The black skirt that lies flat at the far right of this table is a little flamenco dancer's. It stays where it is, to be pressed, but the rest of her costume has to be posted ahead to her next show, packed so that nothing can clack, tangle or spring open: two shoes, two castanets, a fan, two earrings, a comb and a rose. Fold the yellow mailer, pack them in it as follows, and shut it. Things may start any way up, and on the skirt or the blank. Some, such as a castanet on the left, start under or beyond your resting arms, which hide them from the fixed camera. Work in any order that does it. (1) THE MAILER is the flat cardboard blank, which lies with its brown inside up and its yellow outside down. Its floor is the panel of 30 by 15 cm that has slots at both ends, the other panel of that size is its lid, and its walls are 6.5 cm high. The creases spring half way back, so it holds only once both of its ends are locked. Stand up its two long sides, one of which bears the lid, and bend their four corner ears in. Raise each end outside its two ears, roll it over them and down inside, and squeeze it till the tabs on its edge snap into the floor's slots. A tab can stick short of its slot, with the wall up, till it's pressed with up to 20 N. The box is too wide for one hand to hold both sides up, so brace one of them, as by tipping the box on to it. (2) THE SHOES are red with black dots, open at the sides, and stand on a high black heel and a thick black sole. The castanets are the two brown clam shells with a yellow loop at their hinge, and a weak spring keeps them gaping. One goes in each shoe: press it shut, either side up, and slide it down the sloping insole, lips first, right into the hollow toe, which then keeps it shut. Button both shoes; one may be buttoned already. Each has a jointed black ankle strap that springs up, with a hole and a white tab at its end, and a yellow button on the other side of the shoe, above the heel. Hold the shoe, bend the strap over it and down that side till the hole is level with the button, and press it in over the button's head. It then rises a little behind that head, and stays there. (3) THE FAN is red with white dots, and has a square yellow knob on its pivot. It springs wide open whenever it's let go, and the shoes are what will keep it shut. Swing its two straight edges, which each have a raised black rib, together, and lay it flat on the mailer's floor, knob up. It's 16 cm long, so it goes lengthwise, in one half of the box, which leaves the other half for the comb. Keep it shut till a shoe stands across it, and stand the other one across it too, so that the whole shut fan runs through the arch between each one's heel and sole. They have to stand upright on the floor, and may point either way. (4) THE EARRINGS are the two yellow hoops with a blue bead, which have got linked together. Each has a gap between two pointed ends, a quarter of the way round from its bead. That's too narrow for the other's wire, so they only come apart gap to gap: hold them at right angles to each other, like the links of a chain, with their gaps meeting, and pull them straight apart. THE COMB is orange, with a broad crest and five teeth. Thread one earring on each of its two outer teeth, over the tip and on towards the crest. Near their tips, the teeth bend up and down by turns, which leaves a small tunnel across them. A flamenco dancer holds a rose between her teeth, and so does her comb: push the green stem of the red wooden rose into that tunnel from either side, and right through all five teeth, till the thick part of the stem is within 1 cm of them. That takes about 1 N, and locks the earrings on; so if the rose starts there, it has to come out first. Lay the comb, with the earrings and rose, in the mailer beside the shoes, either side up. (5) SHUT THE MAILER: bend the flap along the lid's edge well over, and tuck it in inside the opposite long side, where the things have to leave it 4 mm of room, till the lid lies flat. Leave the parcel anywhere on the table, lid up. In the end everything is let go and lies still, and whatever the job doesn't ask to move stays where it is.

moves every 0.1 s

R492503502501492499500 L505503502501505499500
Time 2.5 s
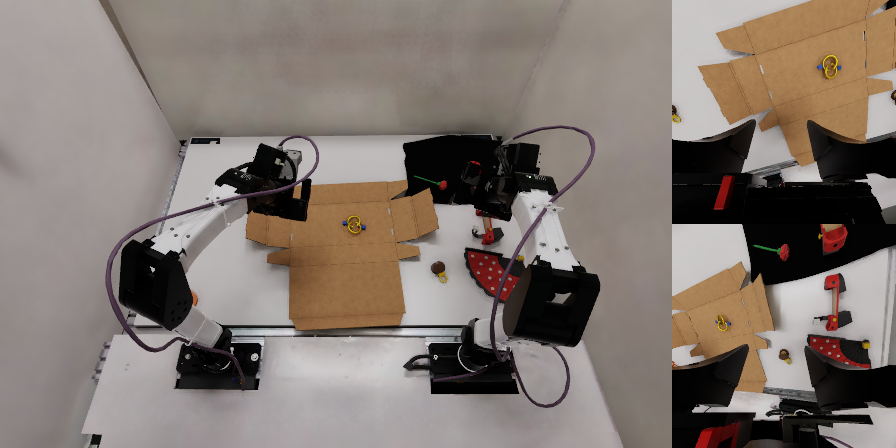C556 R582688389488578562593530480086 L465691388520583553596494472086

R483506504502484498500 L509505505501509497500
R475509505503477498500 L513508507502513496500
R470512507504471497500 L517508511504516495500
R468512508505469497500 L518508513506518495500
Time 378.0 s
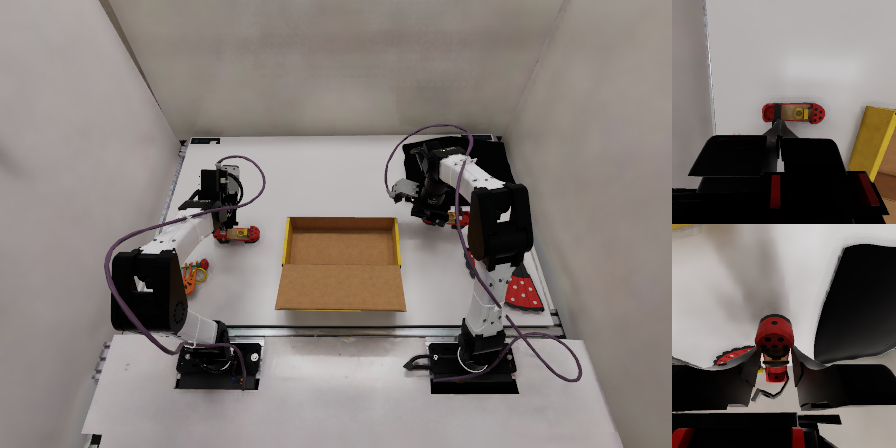C556 R573717400502600508521491597043 L417707393479575562597523506000

L500506502497501501500
L500508502496501501500
L499510502495500501500
L499512502495500500500
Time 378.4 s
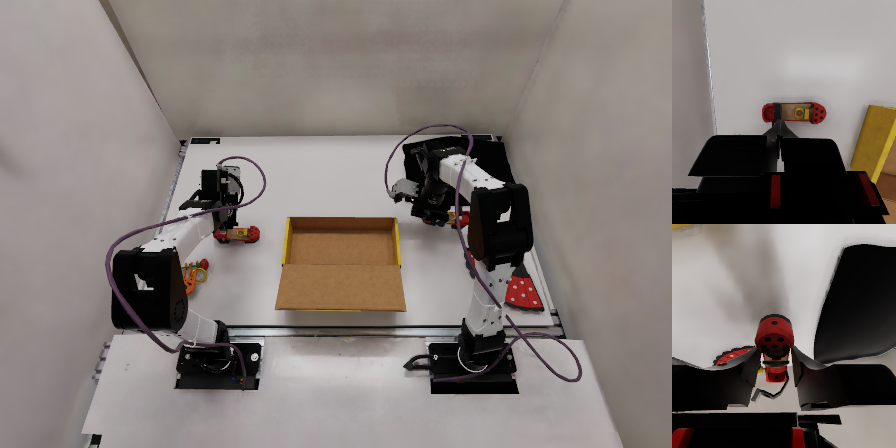C556 R573717400502600508521491597043 L417709393478576561597524504000

R500506499498500500490 L498513502495500500500
R500511499497500500490 L498512501495499500500
R500516499495500499490 L497514501494499500500
R500521499494500499490 L496515500494499500500
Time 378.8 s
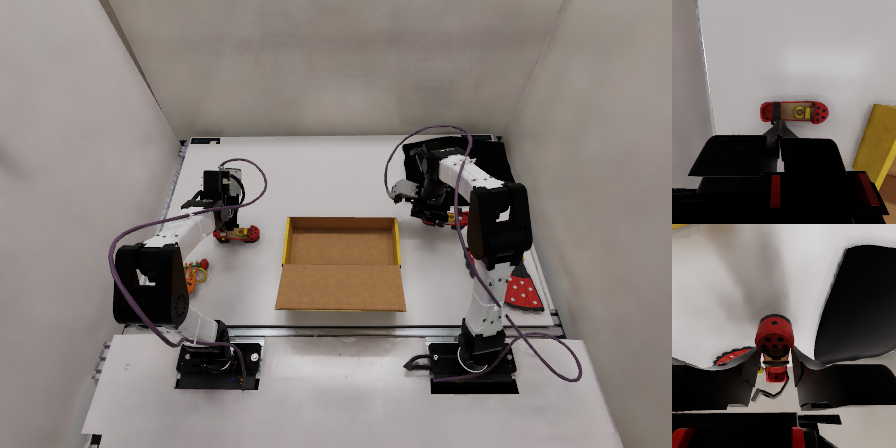C556 R573719400502600507521493597043 L417711393478578559597525504000

R500522499494500499490 L496515499494499500500
R500518501495500499490 L496514498494499500500
R500512502497500500490 L496513498495499500500
R500510503497500500490 L496515497494498500500
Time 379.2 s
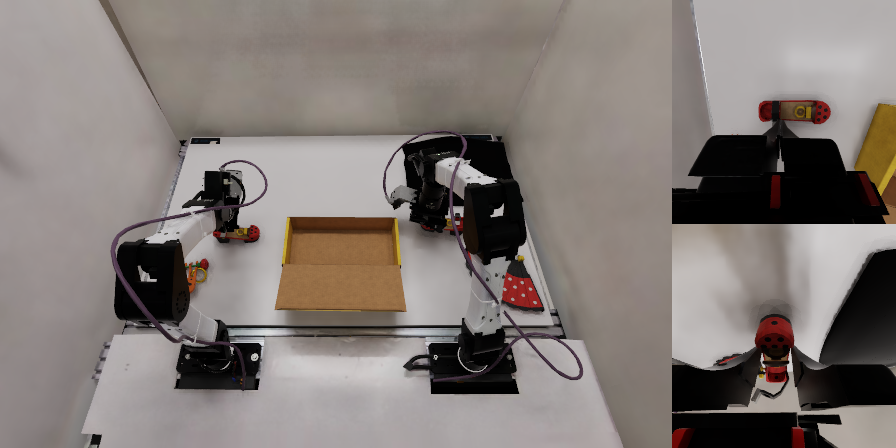C556 R573724399503600501521498598043 L417713393478579557597525503000

R499509504 L495517496494498500500
R500507504 L495517496494498500500
R500508504498501499490 L495517495493498499500
R500509504 L495516495494498499500
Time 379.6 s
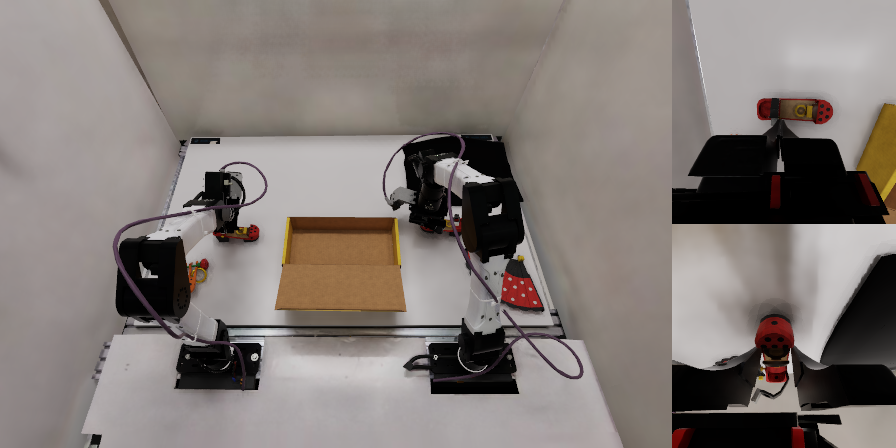C556 R573726399503600500521499598043 L416715392477580555597525503000

R500508503 L496515495494498499500
R500505502 L497514496495499499500
R499502502 L498512496495499499500
R499502502 L499511496496499499500
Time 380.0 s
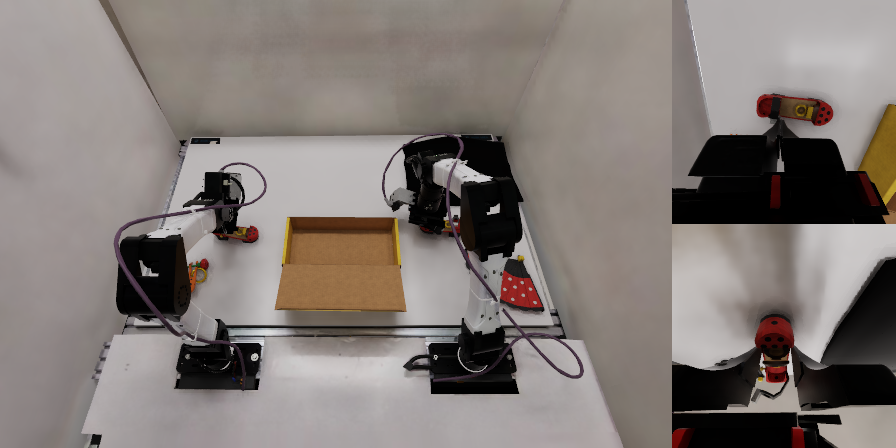C556 R573727399504600499521500598043 L415715392477581554597525504000

R500502502 L499511496496499499500
R500502502 L499511496496499499500
R499502502 L499511496496499499500
R499502502 L499511496496499499500
R499502502 L499510497496499499500
R499502502 L499507497497500499500
R499502502 L500504498
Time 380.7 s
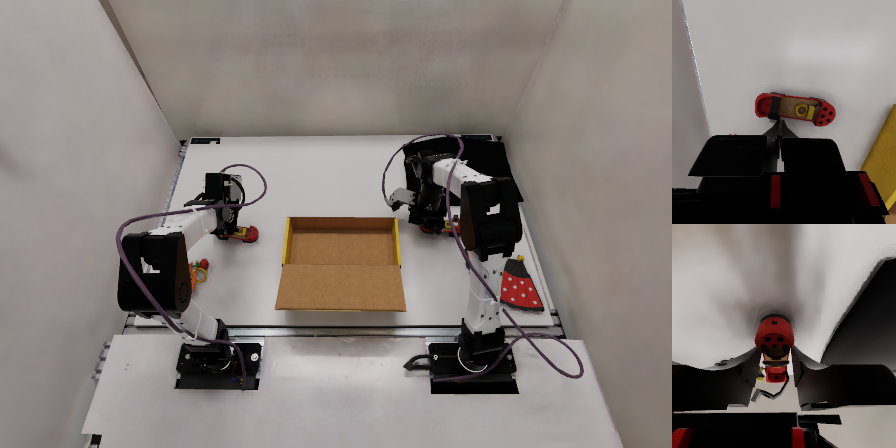C556 R573727399504600499521500598043 L415717392477582552597525504000

R500502502 L500504498
R500502501 L500504498
R500502500 L500504498
R500502500 L500504498
R500502500 L500504498
L500503498
L500503498
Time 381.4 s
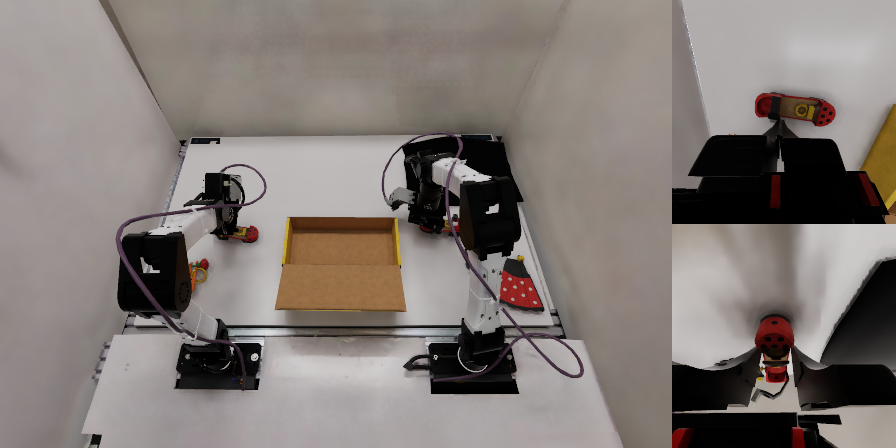C556 R573728400504600499521500598043 L415717392477582552597525504000

L500503498
L500503498
L500503498
L500503498
L500503498
R501501500499500500516 L501499498500500500500
R501501500499500500516 L502494498501500500500
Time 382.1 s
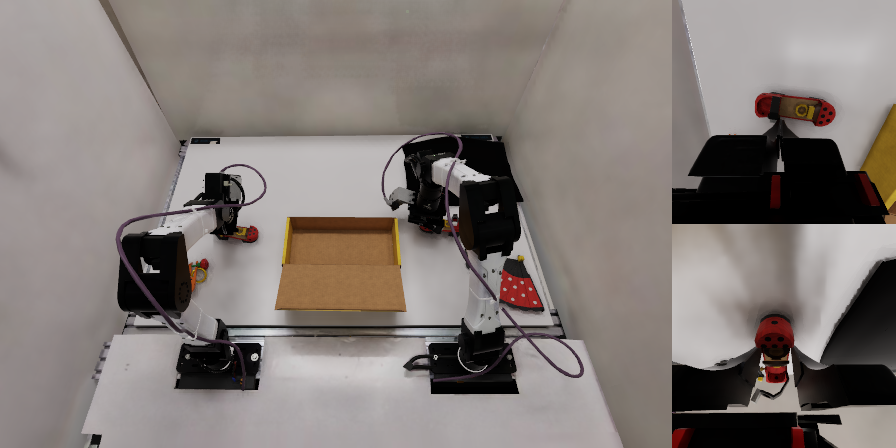C556 R573728400504600499522500598043 L415717392477582552597525504000

R501501500499500500515 L505486496504501500500
R501498500 L507479495507502500500
R500495500 L508476492512505499500
R500494501 L508473492516508498500
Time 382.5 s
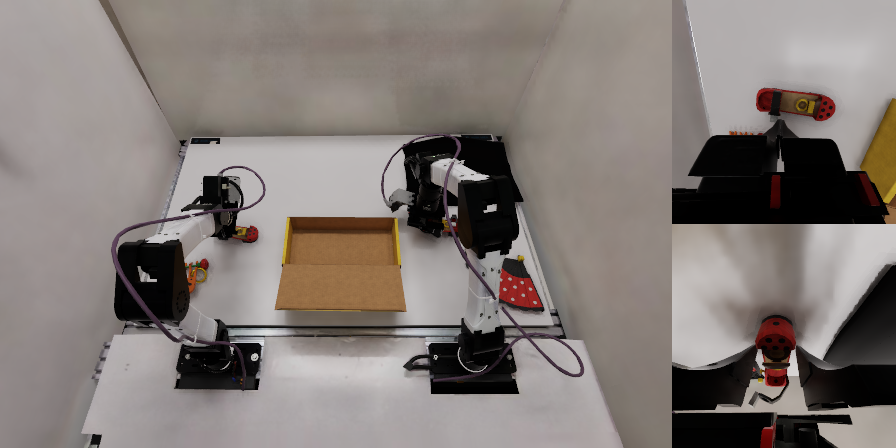C556 R573729399505600497522502598058 L415715389478580555597524503000

R500489500503500501500 L507477494520512498500
R499482500504499501500 L506480498523516499500
R498477500506499502500 L503482502526517501500
R498471499507499502500 L503482505527518503500
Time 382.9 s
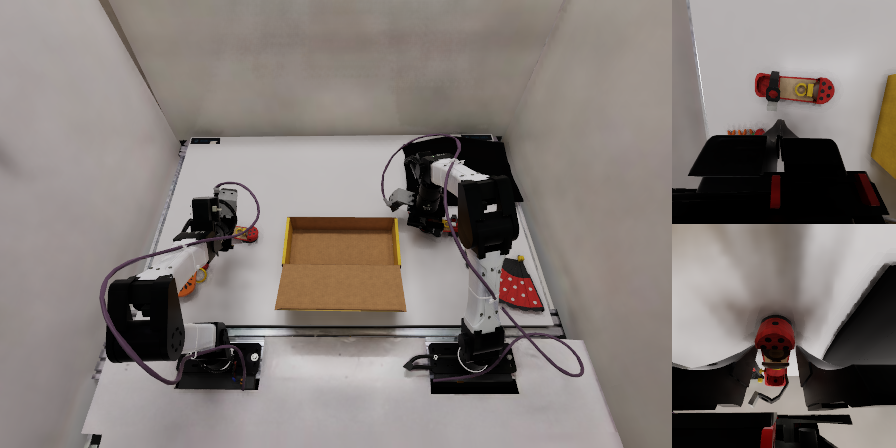C556 R573729400504600498522501598058 L415716382486572568597523496000

R498467498508499502500 L502485508520514503500
R498468498508499502500 L500488510513509503500
R498474496506499502500 L499490511508505503500
R498479495504499501500 L498495507504502502500
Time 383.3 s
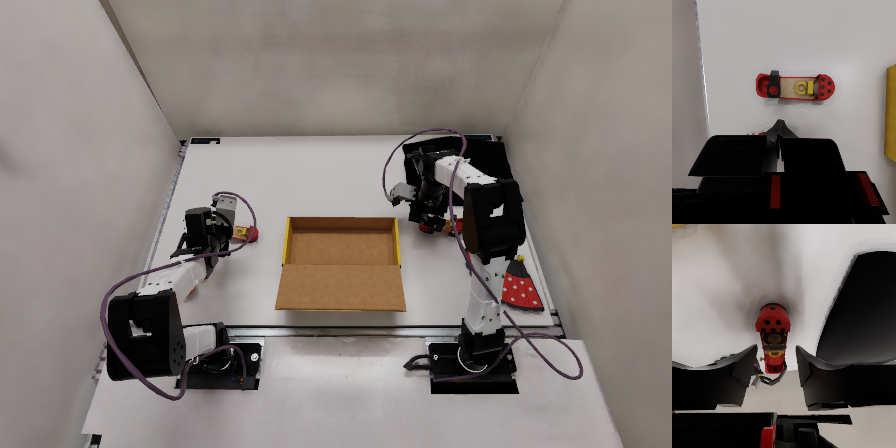C556 R573723401503600504522495598058 L414716382489566574596525492000

R498483495503499501500 L498501504501501502500
R499483495503499501500 L497502503500500502500
R499482495503499501500 L497501503500500502500
R499482495504499501500 L497500503500500502500
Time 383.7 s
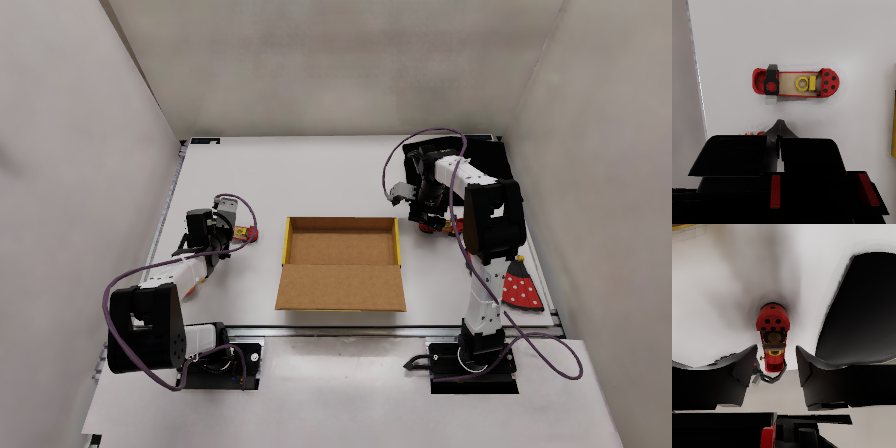C556 R572722401503600505521494598058 L413719381489569572596525491000

R499482494504499501500 L496499502500499502500
R500482494503499501500 L496500502
R499483495503499501500 L497497503501499502500
R499485496503499501500 L498496503
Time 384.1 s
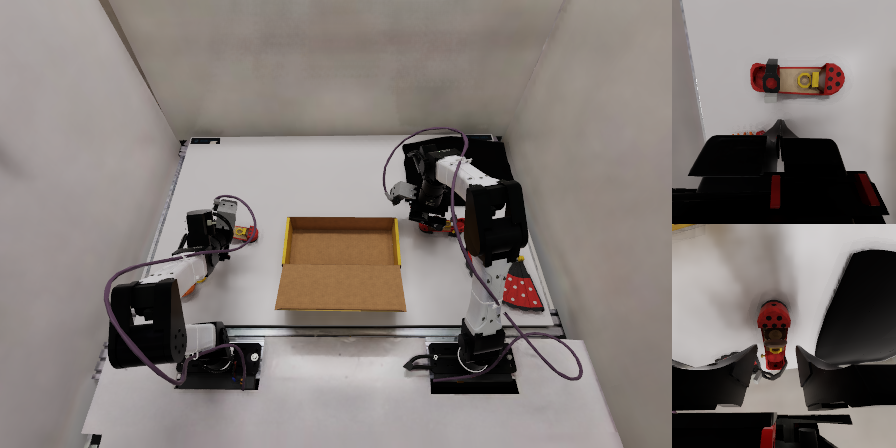C556 R572721400503600506521494598058 L413721380488571570596525491000

R499485496503499501500 L499494504
R499485496503499501500 L499493505503500501500
R499485496503499501500 L499492505503500501500
R499485496503499501500 L500493505503500501500
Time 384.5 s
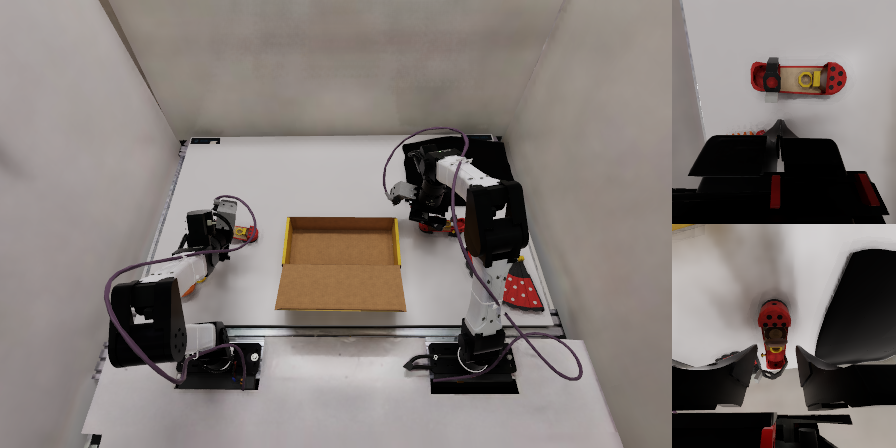C556 R572721400503600506521494597058 L412722380488571569596525491000

R499486497 L500492505503500501500
R499492497 L500492505503501501500
R500499497 L500492505503501501500
R500504496 L500492505503501501500
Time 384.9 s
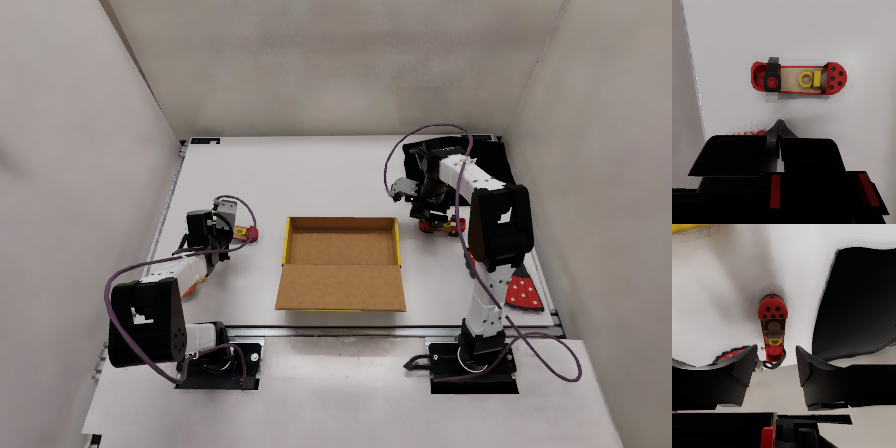C556 R572716400502599510521489597058 L412722380488571569596525491000

R500504496 L500493505503500501500
R500504496 L500493505503500501500
R500504496 L500493505503500501500
R501504496 L500493505503500501500
R501503497 L501493505503501501500
R501503498 L500493505503500501500
R500502499 L501493505503500501500
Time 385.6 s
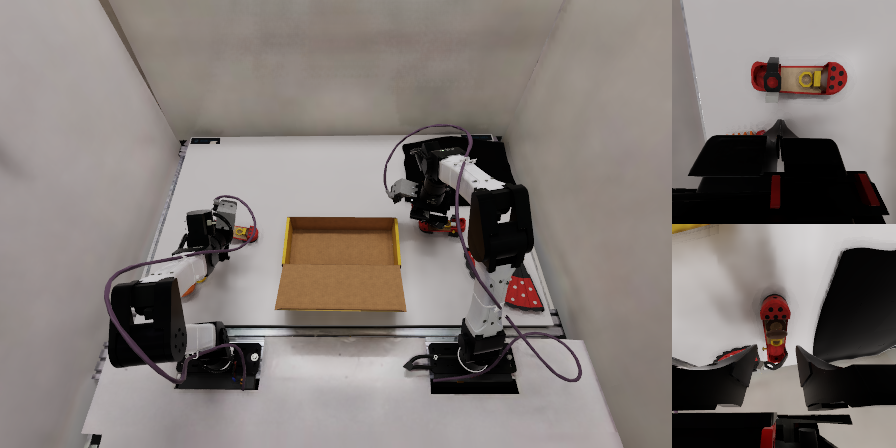C556 R572717400502600509520491597058 L412722380487571569596526491000

R501502499 L500493505503500501500
R501502499 L500493505503500501500
R500502499 L501493505503501501500
R500502499 L501493505503501501500
R500502499 L501493505503501501500
R501502499 L501493505503500501500
R501502499 L501493505503500501500
R501502499 L501493505503500501500
R500502499 L500493505503500500500
R501502499 L500493505503500500500
R501502499 L500493505
R501502499 L502493505
R500502499 L502493505503501500500
L501493505
L501493505
L501493505
R500502500 L501493505
L501493505
L501493504
L501493505
L501493504
L501494504
L501494504
L501494504
L501494504
L501494504
L501494504
L501495504
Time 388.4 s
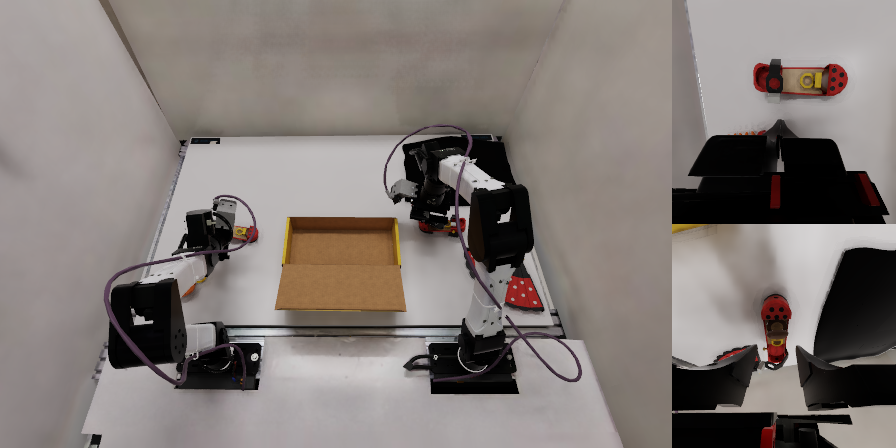C556 R572717399502600509520491597058 L412721380487570570596526492000

L501495503
L500497503
L500498502
L500498502
L500498502
L500498501
L500498502
L500498501
L500498501
L500498501
L501499501
L500499501
hold
R499500502 L504486501506501501500
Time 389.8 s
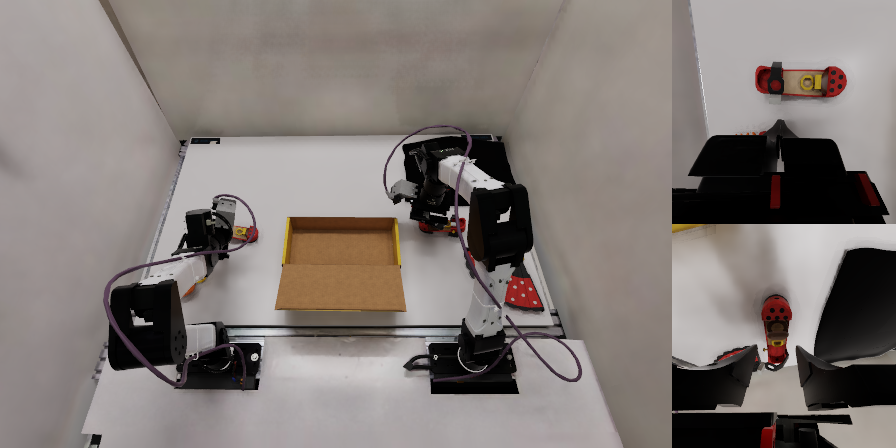C556 R572717399502600508520492598058 L412720381487569571596527492000

R497502504 L508472502511503501500
R497501504 L511463504515504501500
R497501503 L513466503515504501500
R499500502500500500460 L512482512506504500500
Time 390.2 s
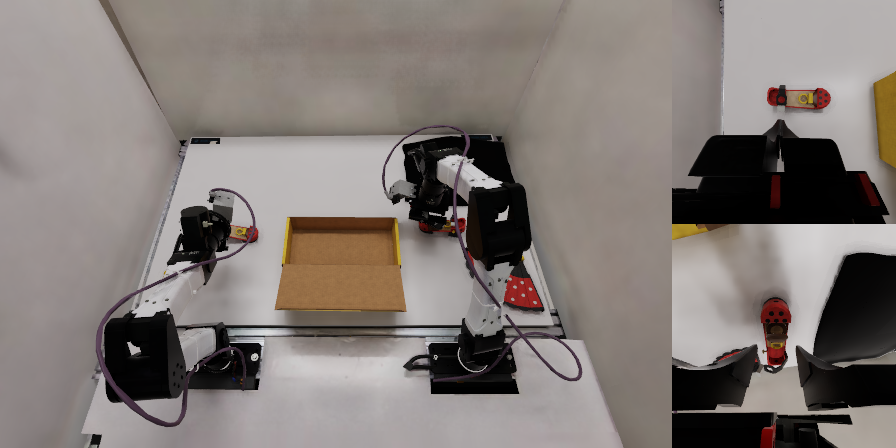C556 R571718400502600508520492598052 L415706384489554583595529494000

R500499502500500500460 L510494521499503500500
R500499502500500500462 L507500530495502499500
R500499501500500500489 L505494535496502499500
R500499500500500500494 L503492526
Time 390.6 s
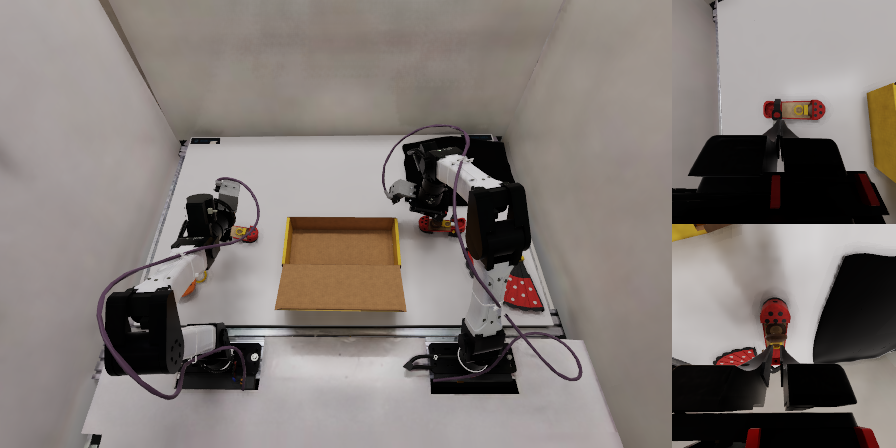C556 R571718400502600508520492598008 L417706390491557581595529490000

L501500516497500500500
L500510507495500500500
R500502501 L500511504495500500500
R500504501 L501508503496500499500
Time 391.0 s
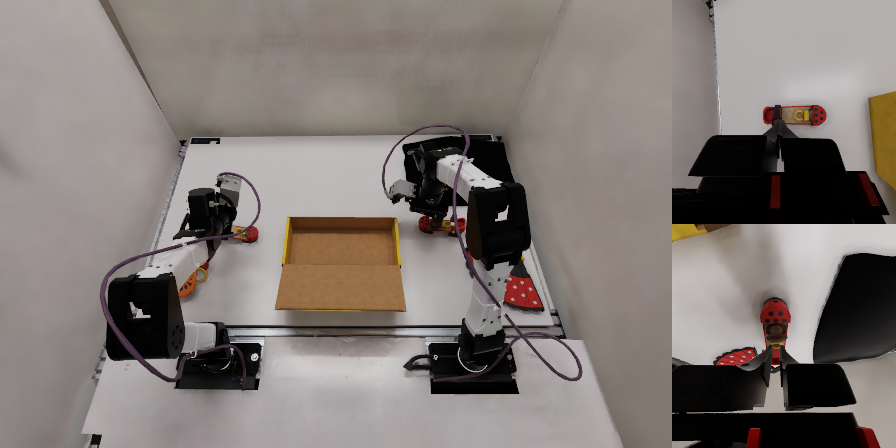C556 R571718400502600508520492598008 L417707394491559580595529489000

R500506501499500500500 L500502503
R501508501498500500500 L500500503
R500509501 L500500503
R500508502498500500500 L501501503
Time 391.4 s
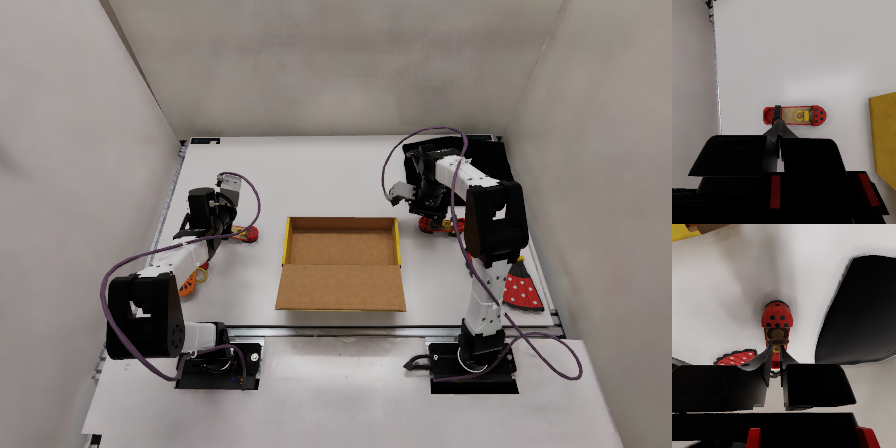C556 R571720400503600505520495598008 L417707394491559580595529489000

R499507502 L501501503
R499507503499500500500 L501502502
R499508502 L500502502
R500508502498500500500 L500502502
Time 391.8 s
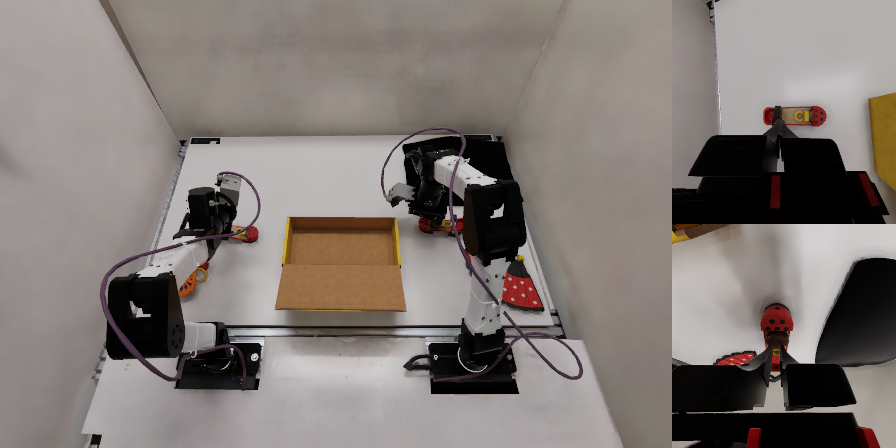C556 R571722400503600504520496598008 L417707394491559580595529489000

R500508502 L500503502
R500508502 L501503502
R500507501 L501503502
R501506501 L501502502
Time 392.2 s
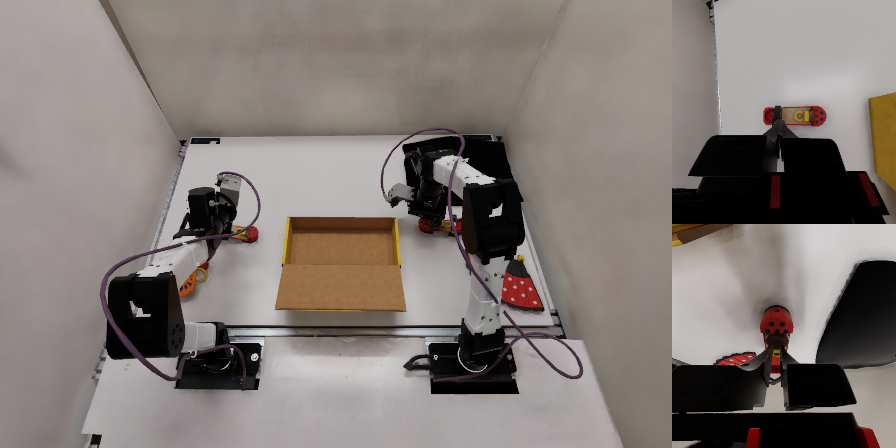C556 R571723400503600503520497598008 L417707394491559580595529489000

R501506501 L500502502
R500506501 L500502502
R501506501 L500502502
R501506501 L500502502
R501506501 L500502502
R501506501 L500502501
R500506501 L501503499
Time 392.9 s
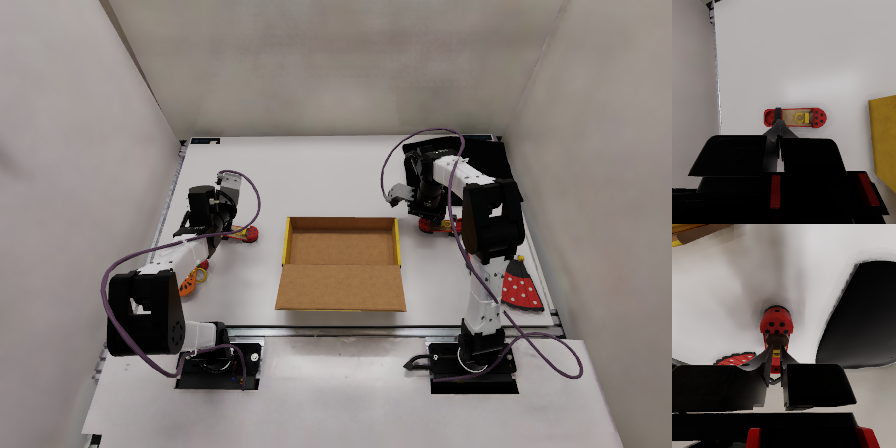C556 R571723400503600503520497598008 L417707395491560580595529489000

R501506501 L501503498
R501506501 L501503498
R501506501 L500502498
R501506501 L500502498
R501506501 L500502498
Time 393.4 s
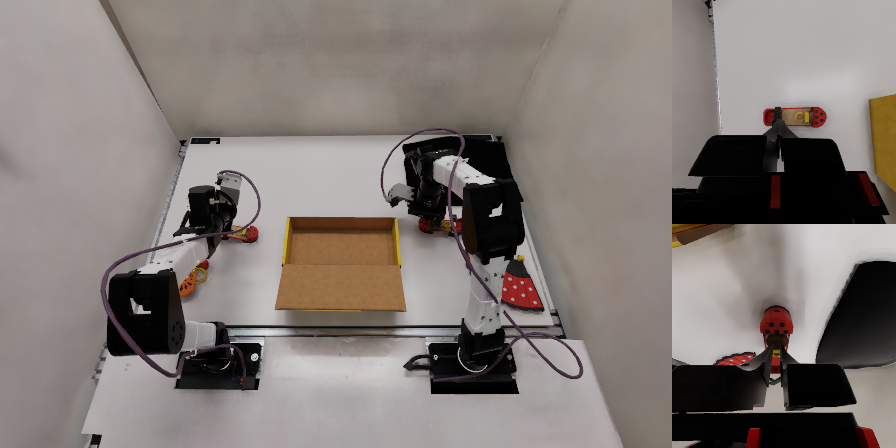C556 R571723400503600503520497598008 L417707395491560579595528489000

R501506501
R501505501
R500505501
R500506501
R500505501
R501505501
R501505501
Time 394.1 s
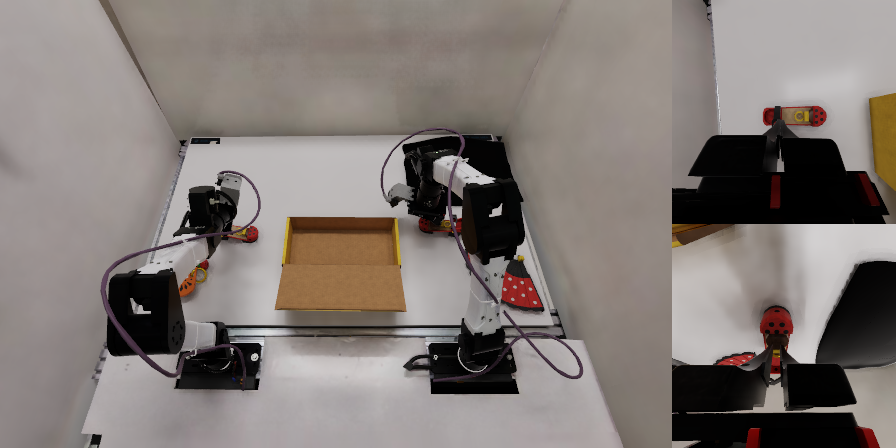C556 R571723400503600503520497598008 L417707395491561579595528489000

R501505501
R500505501
R500505501
R500505501
R501505501
R501505501
R501505501
R500505501 L500503501
R500505501 L499505502499499500500
R500505501 L498508500498499500500
R501505501 L497509499498499500500
R501505501 L497507497498499500500
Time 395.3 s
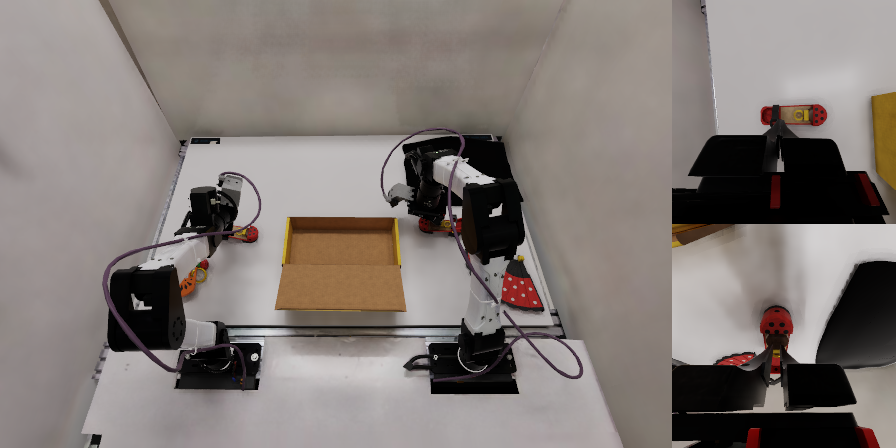C556 R571723400503600503520497598008 L417710394491563577595528488000

R501505501 L497509494
R497506501499499499500 L496512492497498500500
R494507502 L494516491496498500500
R492508503499498499500 L493519490494498500500
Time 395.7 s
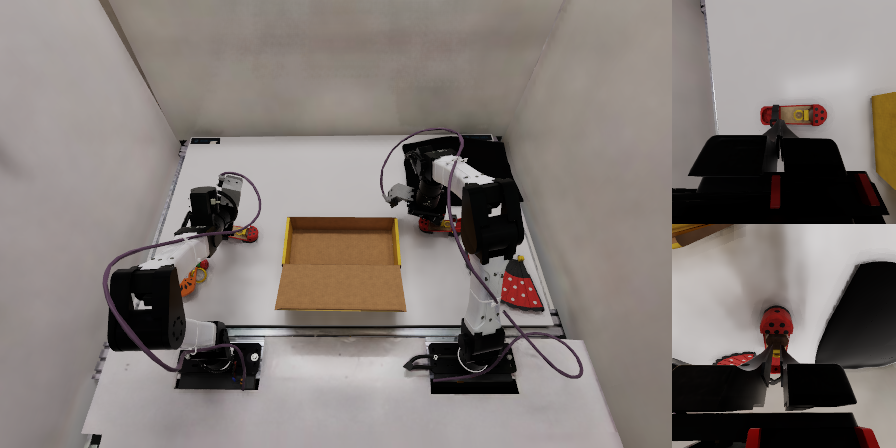C556 R571723400504600502519497598008 L416710394491563577595528488000

R489508503499497500500 L493522490494498500500
R489508503 L494520491494498500500
R486509504500497502500 L495519492495498500500
R484509504500497503500 L495518493495498500500
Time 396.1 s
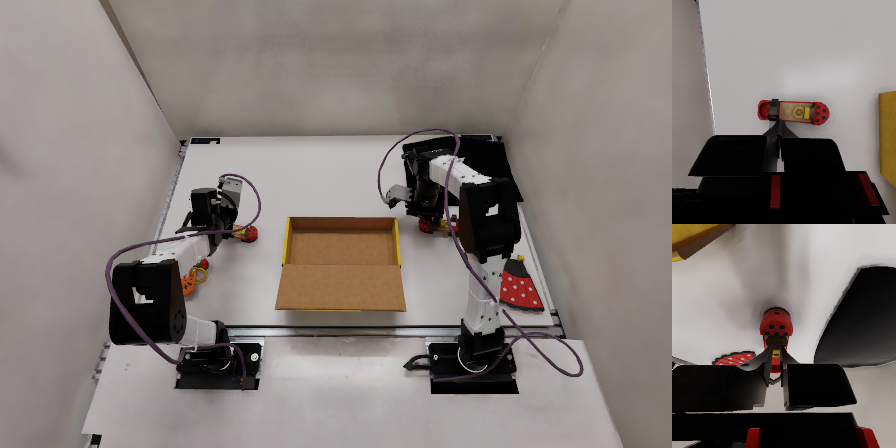C556 R571723400506600502518497598008 L416713394491566575595527488000

R485509503500497503500 L495516493495498500500
R486509503500498504500 L495514495496498500500
R489508501500499504500 L495512497496498500500
R491507501499499504500 L495510497497498500500
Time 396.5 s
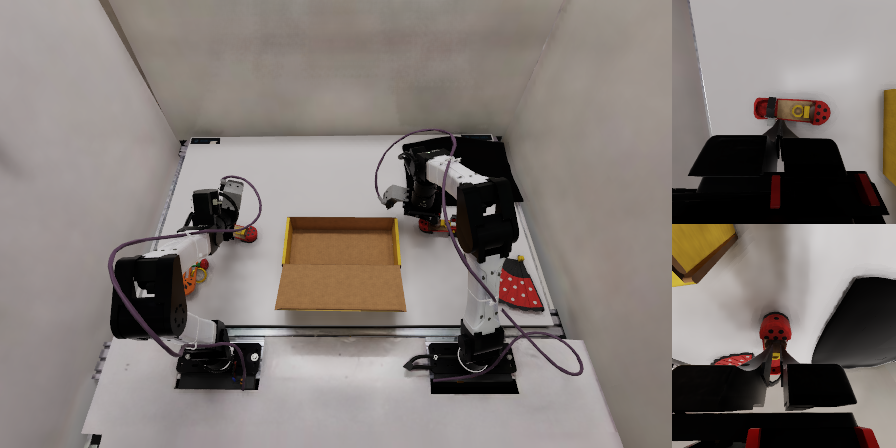C556 R569723401507600502516497599008 L416716393491569572596527487000

R491507501499499504500 L495507497
R491507501499499504500 L495503498
R491507501500499504500 L495502499
R491507501500499504500 L495502499
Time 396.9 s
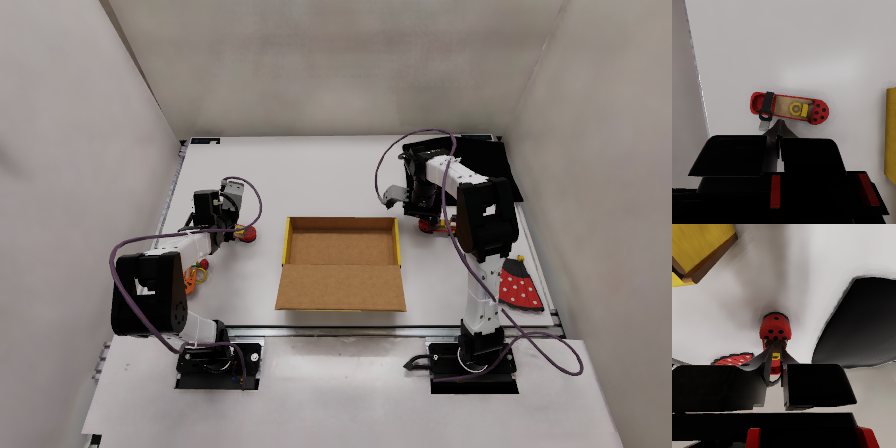C556 R569723401507600502516497599008 L416717393491569571596526487000

R491507501500499504500 L495502499
R491507501500499504500 L495502499
R491507501500499504500 L495501499
R491507501500499504500 L495501499
R491507501500499504500 L497501499
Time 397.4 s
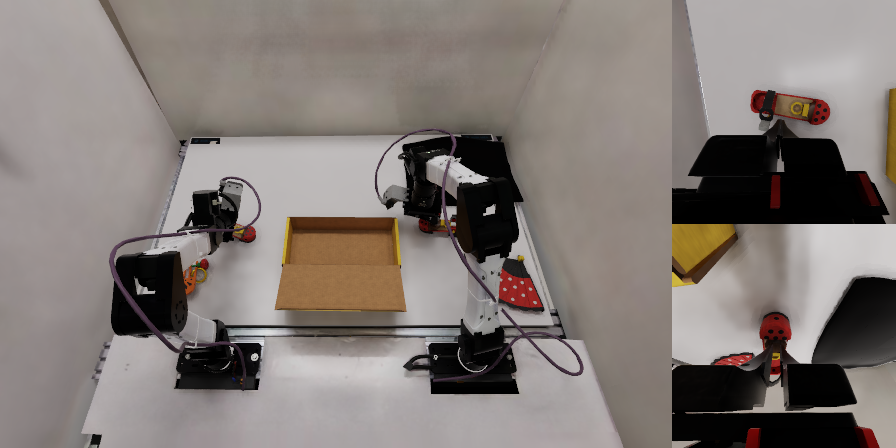C556 R569723401507600502516497599008 L415717393490570571596526488000

R491508501500499504500 L498501499
R491508501500499504500
R491507501500499504500
R491507501500499504500
R491507501500499504500
R491507501500499504500
R491507501500499504500
R491507501500499504500
R491507501500499504500
R491507501500499504500
R491508500499499504500 L504498498501502500500
R491507501500499504500 L509495497502503500500
R491507501500499504500 L512481495507504500500
R491507501500499504500 L515468495512505501500
R491507501500499504500 L516455495517506501500
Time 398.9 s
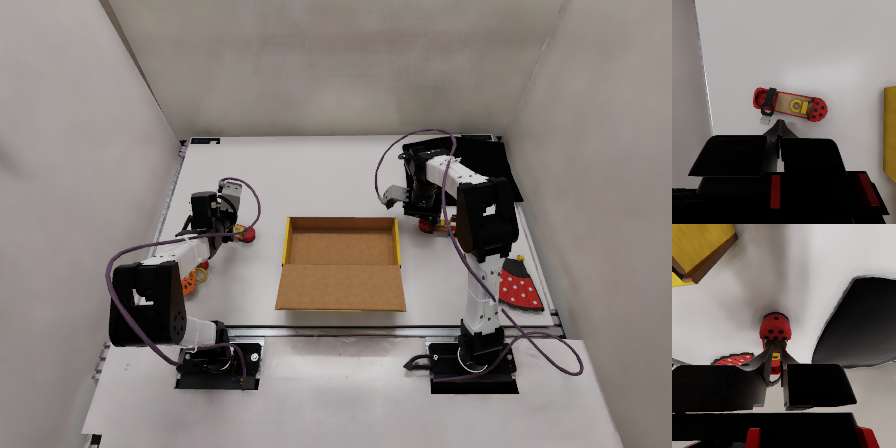C556 R569723401507600502516497599008 L415715392490567573596527489000

R491507501500499504500 L515452496518506500500
R491507501500499504500 L510467496506503501514
R491507501500499504500 L507483497494501501507
R491507501500499504500 L505495497483500502507
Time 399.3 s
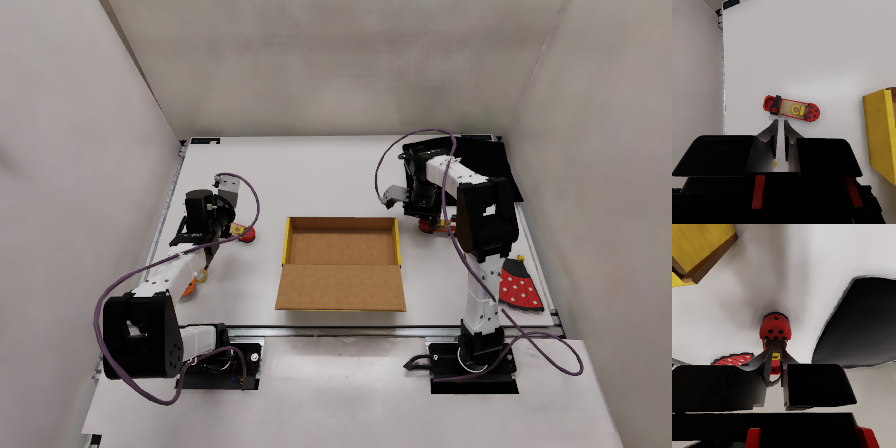C556 R569723401507600502516497599008 L417702391490558581595530490008

R491507501500499504500 L502497497478498502500
R491507501500499504500 L500498493475497503500
R491507501500499504500 L499502489473497504500
R491507501500499504500 L499504485471497504507
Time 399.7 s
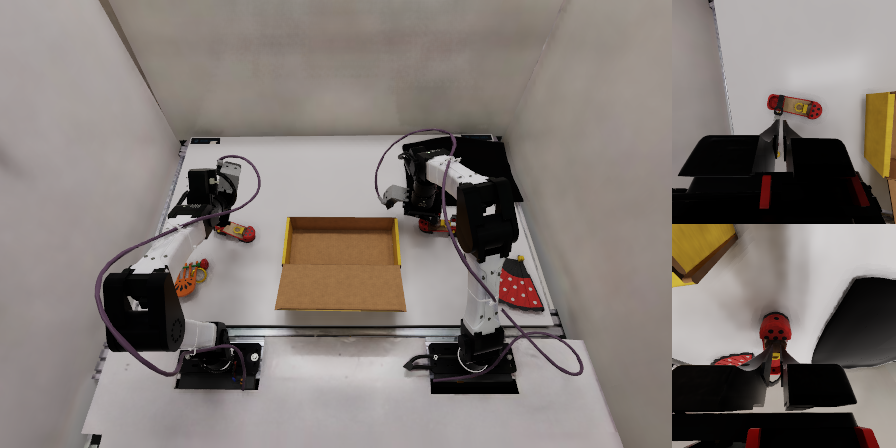C556 R569723401507600502516497599008 L416700394486572568595530488007

R491507501500499504500 L498504483470497504507
R491507501500499504500 L498503482469498505509
R491508501500499504500 L498501481468498505500
R490507501500499504500 L498501480467498506506
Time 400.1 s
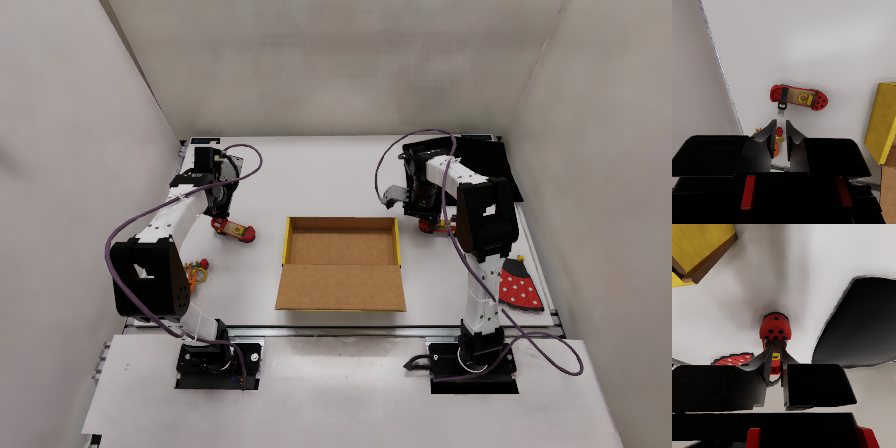C556 R569723401507600502516497599008 L414699395480585548594531484016

R489507501500499504500 L498500478467498507500
R488507501500498504500 L498499476466499507506
R487507501500498504500 L498498475466499507500
R487507501500498504500 L497496474465499508506
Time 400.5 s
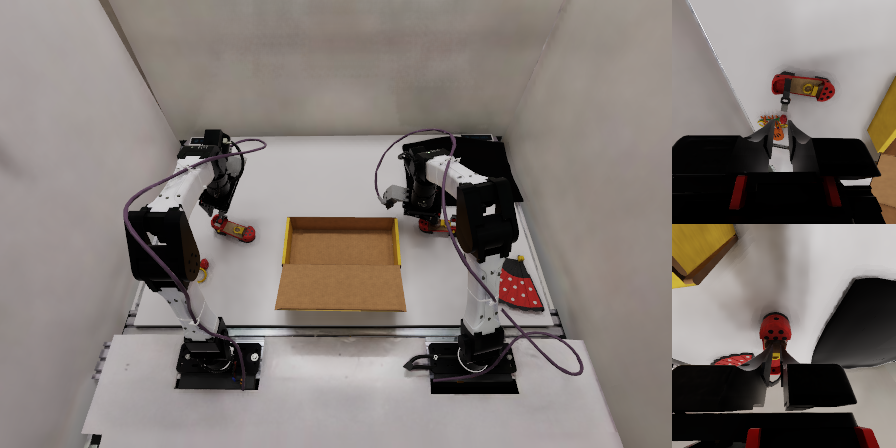C556 R569723401507600502516497599008 L413700395474593524592531478022

R487507501500498504500 L496495473465500508500
R489507501500498504500 L499501476471500505500
R489506500499499504500 L502504478479500502500
R490506500499499504500 L504506481485500500500
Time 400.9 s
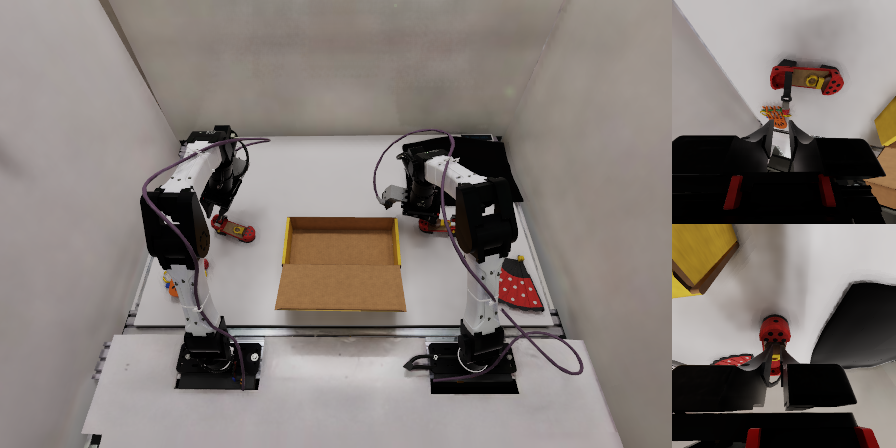C556 R568724401506600503515496599008 L412702395470595505591530473025

R491506500499499503500 L504501485490501500500
R491506500499499503500 L504500489492501499500
R491506499499499503500 L505501492493501499500
R492506499499499504500 L505503493494501498500
